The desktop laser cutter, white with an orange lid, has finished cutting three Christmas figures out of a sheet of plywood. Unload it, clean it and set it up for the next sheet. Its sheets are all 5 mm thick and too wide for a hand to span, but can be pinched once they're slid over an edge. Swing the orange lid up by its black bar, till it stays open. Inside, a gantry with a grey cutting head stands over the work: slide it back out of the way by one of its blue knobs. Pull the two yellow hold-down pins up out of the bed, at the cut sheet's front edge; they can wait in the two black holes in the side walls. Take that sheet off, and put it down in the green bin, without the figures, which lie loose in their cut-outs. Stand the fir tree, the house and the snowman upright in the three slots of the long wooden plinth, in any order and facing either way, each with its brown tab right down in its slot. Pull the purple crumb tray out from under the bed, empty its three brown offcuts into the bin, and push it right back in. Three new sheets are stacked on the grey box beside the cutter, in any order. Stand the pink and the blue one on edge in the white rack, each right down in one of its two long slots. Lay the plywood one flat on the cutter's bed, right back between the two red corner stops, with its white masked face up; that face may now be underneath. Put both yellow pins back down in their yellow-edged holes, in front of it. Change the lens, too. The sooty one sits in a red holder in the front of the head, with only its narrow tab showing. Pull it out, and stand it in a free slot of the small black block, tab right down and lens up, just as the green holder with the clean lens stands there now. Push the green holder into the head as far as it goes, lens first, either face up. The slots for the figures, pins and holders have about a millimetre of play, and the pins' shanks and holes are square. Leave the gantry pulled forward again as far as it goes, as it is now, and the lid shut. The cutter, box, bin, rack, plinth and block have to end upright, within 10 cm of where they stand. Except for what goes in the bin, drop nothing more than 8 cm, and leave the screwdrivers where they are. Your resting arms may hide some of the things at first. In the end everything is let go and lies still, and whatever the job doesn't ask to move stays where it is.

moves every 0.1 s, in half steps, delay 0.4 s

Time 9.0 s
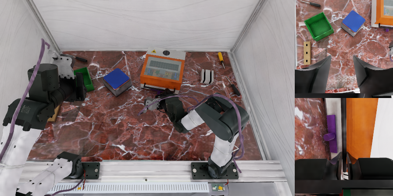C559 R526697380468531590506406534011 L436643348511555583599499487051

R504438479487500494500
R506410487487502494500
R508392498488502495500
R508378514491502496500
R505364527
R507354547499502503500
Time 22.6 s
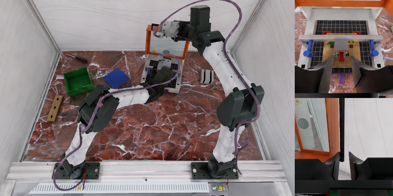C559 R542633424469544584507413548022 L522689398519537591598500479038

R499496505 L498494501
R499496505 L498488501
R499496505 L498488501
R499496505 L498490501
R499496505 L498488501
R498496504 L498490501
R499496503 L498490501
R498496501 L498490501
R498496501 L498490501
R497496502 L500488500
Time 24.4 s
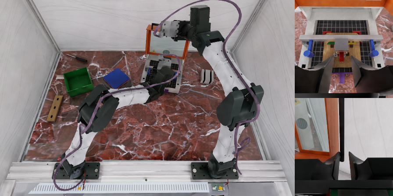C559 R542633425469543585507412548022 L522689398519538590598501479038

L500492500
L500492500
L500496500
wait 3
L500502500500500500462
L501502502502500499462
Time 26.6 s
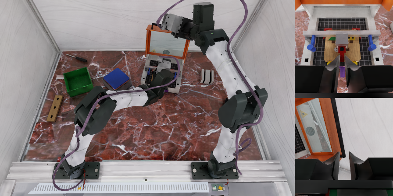C559 R542629419465544583530421554024 L521687393519537591598502479009

R548648326380548568505 L511500480496508493492
R544644321380548568500 L516488476494512490492
R536640321381550570500 L533454465492526479492
R532634321382550572500 L550426450491538468492
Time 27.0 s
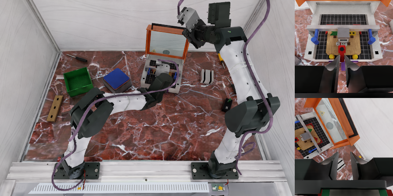C559 R550634407462556574560454565030 L519686389518536591598502480009

R528628322383550573500 L576408423493558456492
R525618321385550577500 L597402401492574447492
R520608321388552577506 L615430379494588443492
R514600322390552581506 L631452363497598439492
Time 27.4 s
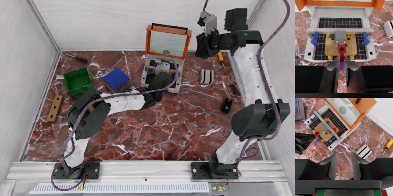C559 R559642393456565562581498559033 L521681388524534591597496476009

R509592325392550582505 L632486353498602441492
R505584330395550582500 L625506350500602444492
R499578343402546578500 L608524365501594451492
R489570355409544574500 L596552379501586458492
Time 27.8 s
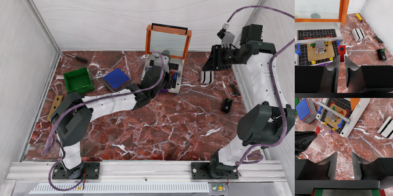C559 R568653379448568552586540533037 L531663378555523580583474451009

R467564380423534562500 L572586405498572473492
R450560402432526554500 L551600421497562483492
R431552418442514543500 L533592441497546490492
R426548430451506536500 L520580456495534496492
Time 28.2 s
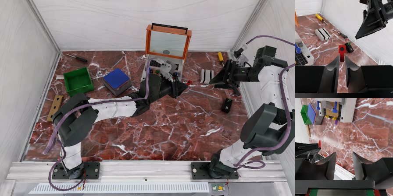C559 R577663366441565548573568498039 L546660362586503551548458423009

R433538433455502531500 L510556466496524498492
R444530433456500528500 L507540473497518499492
R458524432457502525500 L505530476497514499492
R460526428457502525500 L504532479496512500492
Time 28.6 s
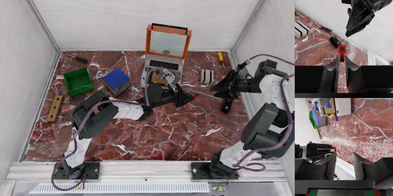C559 R577669361438563547562576480039 L554671355595496531526454415009

R462526427457502525500 L502538480495510503492
R461526426455502526500 L503540482493510504492
R463524429456502524500 L502540483494510506492
R467516436461502521500 L500532488494506506492
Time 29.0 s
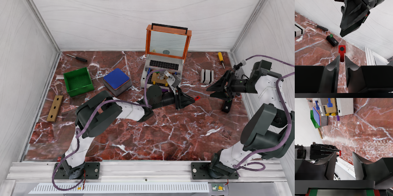C559 R574670361436562546560577480039 L555673353596493525520454413009

R474508448468500516500 L498518492497504502492
R479502457475500512500 L497506495
R485498467480500509500 L497504499
R488498472483500507500
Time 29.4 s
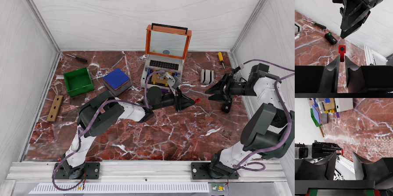C559 R572672359434561543557579476039 L556676351597494523517453413009

R491498480487500505500
R495498487492500502500
R498498492
hold
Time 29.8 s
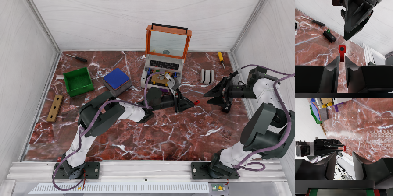C559 R570673354431562538553579468039 L555678350598495521516452414009

hold
hold
hold
hold
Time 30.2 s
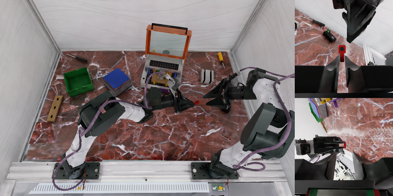C559 R569673352429562535551578464039 L555678350598495521516452414009

R502502503
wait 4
R494510513
R487518521505500497500
R477528525
R473534525503498498500
R473530521502498499500
R475528517501496497500
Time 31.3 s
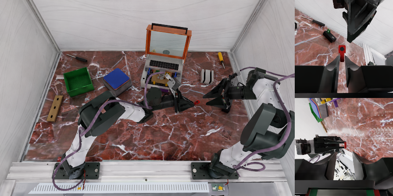C559 R568673352430562535551578464039 L555678350598495521516452414009

R486524513
R496518509
R504516507
R505516504
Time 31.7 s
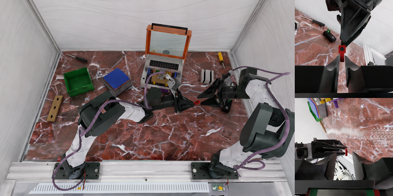C559 R563677355429561534552579467039 L555678350598495521516452414009

R505516504
R505516501
R505514501
R503514501
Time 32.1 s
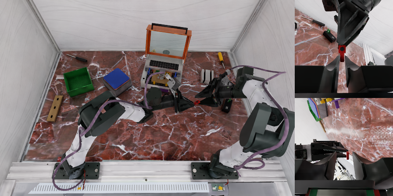C559 R561677356428561534553579469039 L555678350598495521516452414009

R503508501
R503504501
hold
hold
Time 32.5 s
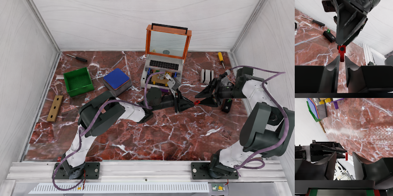C559 R561678356429561534553579468039 L555678350598495521516452414009

hold
hold
R500498500500500500461
R500498500500500500461
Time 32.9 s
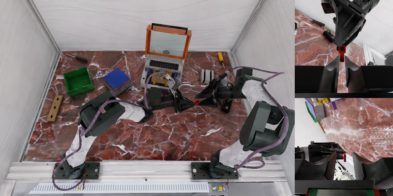C559 R561680356429562533553578467039 L555678350598495521516452414009

R500498500500500500475
hold
hold
hold
L500500500500500500526
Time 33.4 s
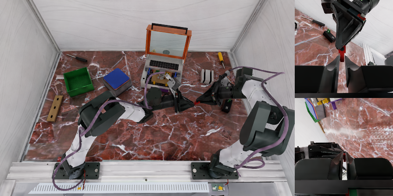C559 R562680356429563533553578467006 L555678350598495521516452414009

L500500500500500500526
R498498497 L502498499500500500523
R498498492498498501496 L502496499
R517492485498498497496 L482498497
R533484478499498494496 L460500495503498501500
R570488489508500470496 L438510513504486507500
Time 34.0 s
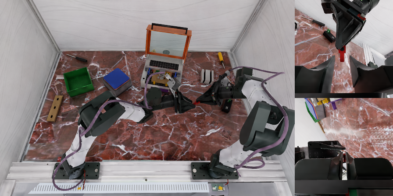C559 R562680356429563533553578467006 L555678350598495521516452414033

R602496508517502446496 L424498537509472511500
R626510526526506418496 L429476585521448520500
R643516539534510399496 L436472621528430532500
R654512549541518388496 L441480644533418548500
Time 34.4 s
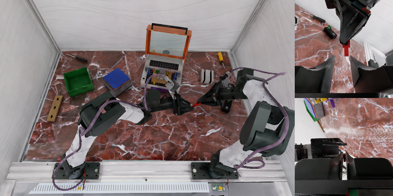C559 R564679354430564532554577465006 L553683349598499521518450415034

R663506557547524382496 L438494655530412563500
R660510552544534386496 L446486652530418566500
R658508549543540391496 L450470640530426563500
R642504549540540407496 L461472620524442553500
